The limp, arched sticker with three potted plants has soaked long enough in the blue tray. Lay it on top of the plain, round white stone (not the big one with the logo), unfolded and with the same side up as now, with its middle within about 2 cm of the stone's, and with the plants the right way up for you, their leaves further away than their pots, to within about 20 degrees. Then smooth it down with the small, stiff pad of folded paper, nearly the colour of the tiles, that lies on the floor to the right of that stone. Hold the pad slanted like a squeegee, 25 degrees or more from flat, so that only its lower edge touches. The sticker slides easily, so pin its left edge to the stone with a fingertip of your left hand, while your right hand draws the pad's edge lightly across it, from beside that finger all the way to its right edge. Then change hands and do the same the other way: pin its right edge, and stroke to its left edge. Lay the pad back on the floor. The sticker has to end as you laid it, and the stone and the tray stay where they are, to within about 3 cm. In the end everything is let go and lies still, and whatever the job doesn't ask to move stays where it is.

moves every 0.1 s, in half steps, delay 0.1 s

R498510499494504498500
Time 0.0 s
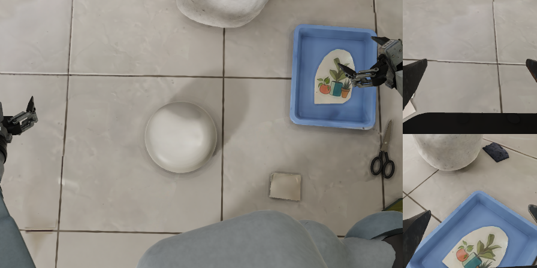C578 R585808362449559562577500563102e624737229 L389808334497559580600500504102e434762193

R496520499488510497500
R488528499481514495488
R484534498477516492488
R480534499475518491483
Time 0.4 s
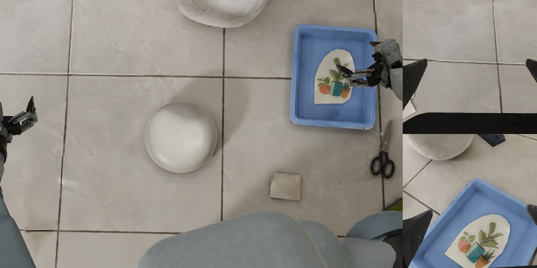C578 R585814361458570558584504555092e623739231 L389808334497559580600500504102e434762193

R480538499475520493489
R479536501475520493485
R479538501475520493490e552452571
R479538501475520493486e590402608
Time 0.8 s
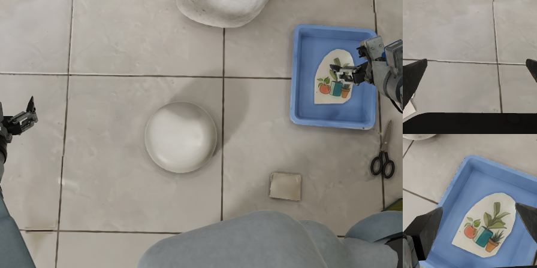C578 R583821361469580551591509541078e621741237 L389808334497559580600500504102e434762193

R493552488469518486490e575400625
R494560482467518485485e538428624
R494552490471516486490
R492546498472518489485
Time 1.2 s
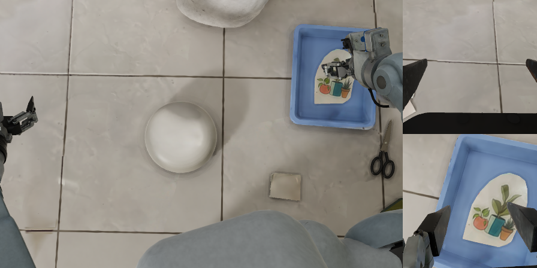C578 R579831360483592535597510522059e632725261 L389808334497559580600500504102e434762193

R492542500472518489490e481474605
R496542501474518489485e474478601
R498536506478516490490
R500524506486510492494
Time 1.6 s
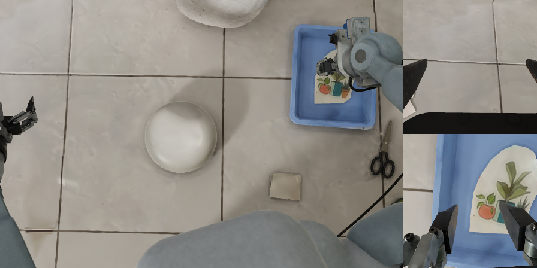C578 R577839359491598520599508508045e629722277 L389808334497559580600500504102e434762193

R497520503487510495491
R500522500487510495492
R499520502489508495494
R499516502489508495500e477490540
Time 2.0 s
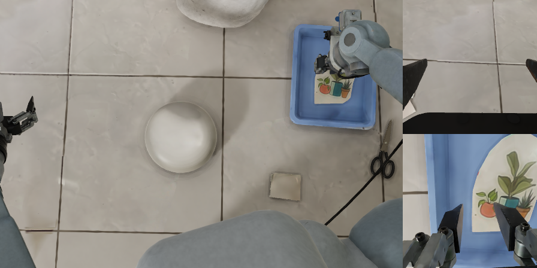C578 R576843359495599510600505500035e623722287 L389808334497559580600500504102e434762193

R501512502493504496500e483488535
R503510505495504497495
R502514501493506496495
R496514499491506496500
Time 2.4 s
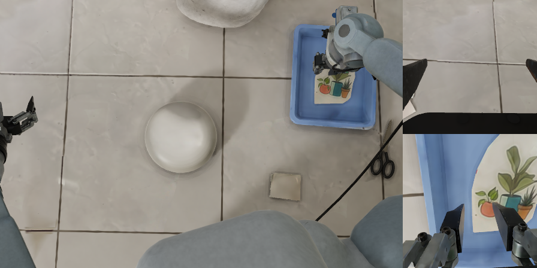C578 R576846359498600505600502496031e620721293 L389808334497559580600500504102e434762193

R498508501495504497500e482488528
R503502503
R506502502
R506502502
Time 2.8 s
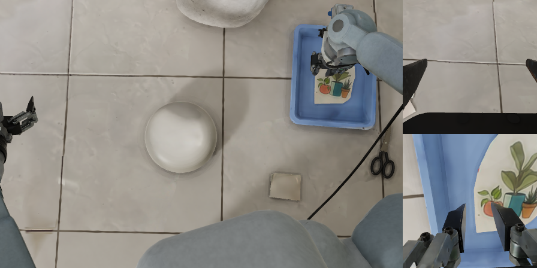C578 R575848359500600501600500494029e617720296 L389808334497559580600500504102e434762193

R504500501
hold
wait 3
R502506501
R501512502
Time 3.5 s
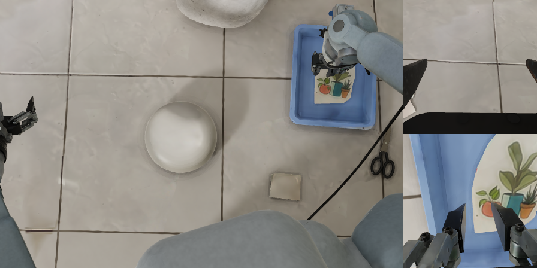C578 R576848359500600501600500493029e617720297 L389808334497559580600500504102e434762193

R500514500
R499514498e489490518
R500516500498502501500e488486522
R503512503
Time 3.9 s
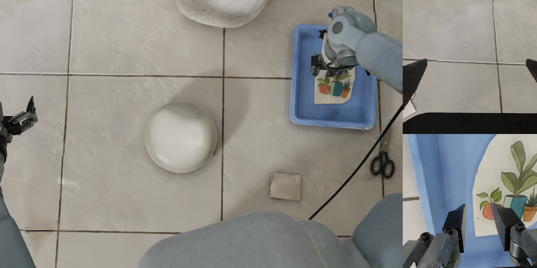C578 R576851359499600501600501493029e616720298 L389808334497559580600500504102e434762193

R503512503
R498516499
R498514499e490492516
R499516498e489488518
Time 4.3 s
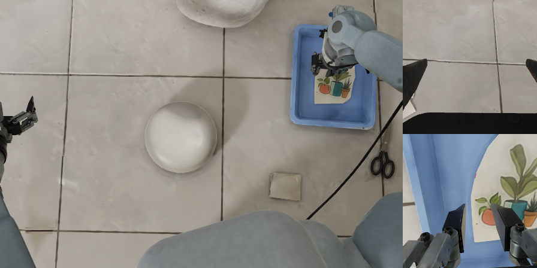C578 R576852360499600501600501492029e614719300 L389808334497559580600500504102e434762193

R504514501
R500512500
R500514500
R498516499
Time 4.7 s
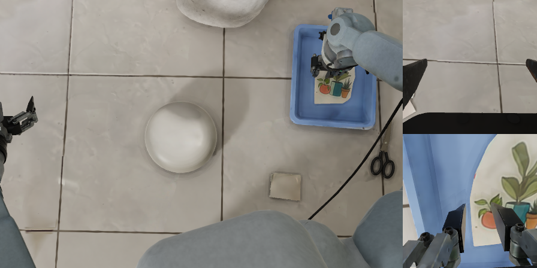C578 R576855360499600501600501492029e612718303 L389808334497559580600500504102e434762193

R499514496e488492515
R499512496e489488518
R501508502
R499508502
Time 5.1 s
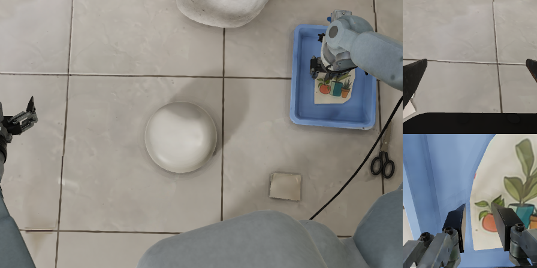C578 R576857359499600501600501492029e611718304 L389808334497559580600500504102e434762193

R498508499
R498508499
R499510498e488492513
R499512496e487490517
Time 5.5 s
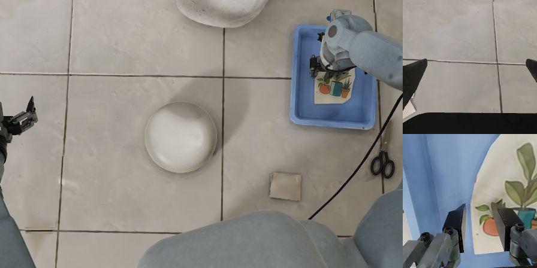C578 R576858360499600501600501492029e610718305 L389808334497559580600500504102e434762193

R501508498
R500500500
hold
hold
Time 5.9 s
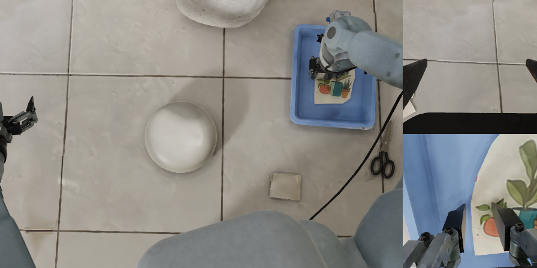C578 R576859359499600501600501492029e608717307 L389808334497559580600500504102e434762193

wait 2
R500502500
R500502500500500500472
R500502500500500500472
R498502499500500500482
R501502498500500500493
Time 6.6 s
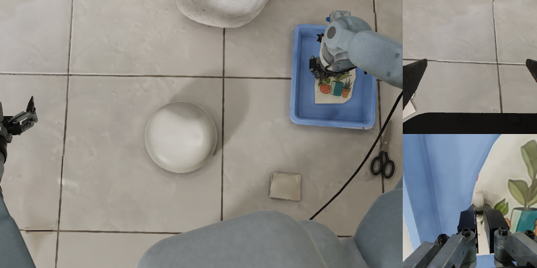C578 R576859360499600501600501492009e608717307 L389808334497559580600500504102e434762193

R501502498500500500493
R501502498500500500493
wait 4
R504474499
R511446499
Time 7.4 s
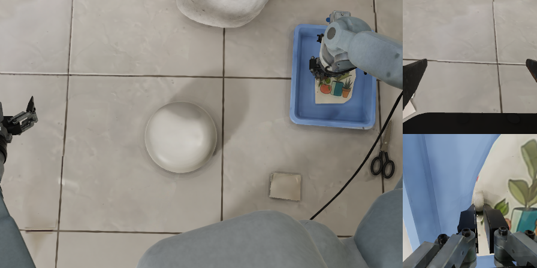C578 R577859359500600501600501492009e609716306 L389808334497559580600500504102e434762193

R513418505
R508404508
R500396506501496502493
R496390507501494502493
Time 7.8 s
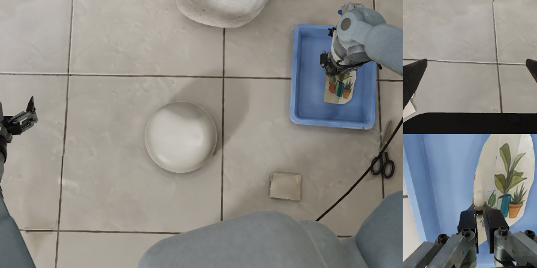C578 R581844358501600500600499492009e618707303 L389808334497559580600500504102e434762193

R484384506501494504493
R478382505501494502493
R449400491501490502493e521452491
R421418477503486503493e508462500
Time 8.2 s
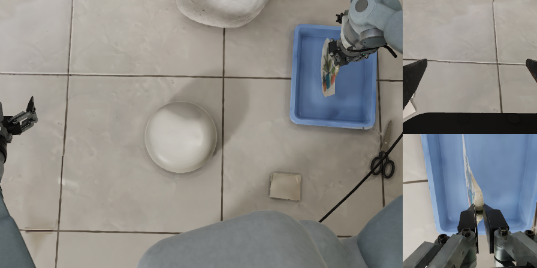C578 R579822358500600500600500496009e625697299 L389808334497559580600500504102e434762193

R417450468501486502493
R426472468499490502493
R429484471500492500493
R451488483502494501493
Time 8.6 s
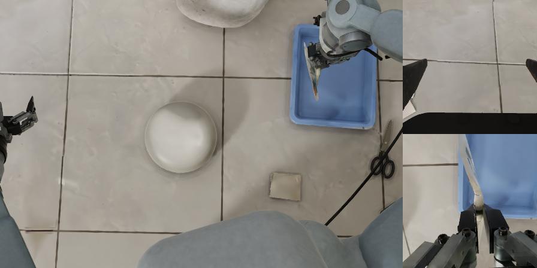C578 R563813351500600500600500504009e625693301 L389808334497559580600500504102e434762193

R453488482501494502493
R444488477500494500493
R425486470499490502493
R451488483501492502493
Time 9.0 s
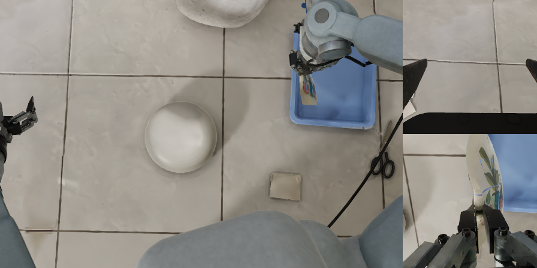C578 R555812347500600500600500507009e622694303 L389808334497559580600500504102e434762193

R457490483502494501493
R444490477500494500493e474498526
R424488468499490502493e467500533
R457490484502494501493
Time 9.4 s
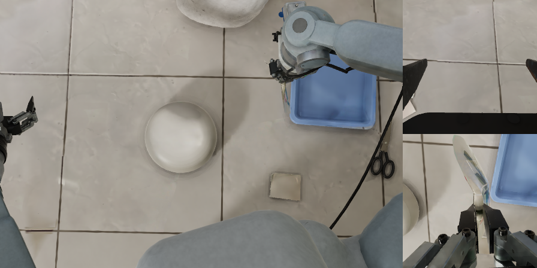C578 R544811342499600500599501512009e618695307 L389808334497559580600500504102e434762193

R456492480500496500493
R444494475500496500493
R426492466499492502493
R458494481
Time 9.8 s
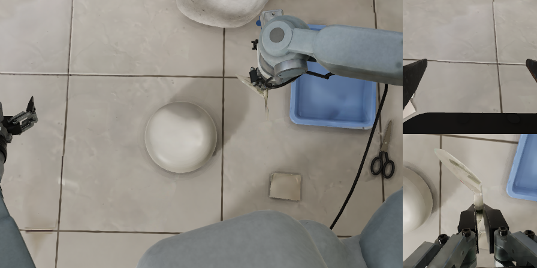C578 R534810337500600500599500515008e612696312 L389808334497559580600500504102e434762193

R456496480
R444498475502496501493
R427496464499492502493e458532518
R457496476e475526508
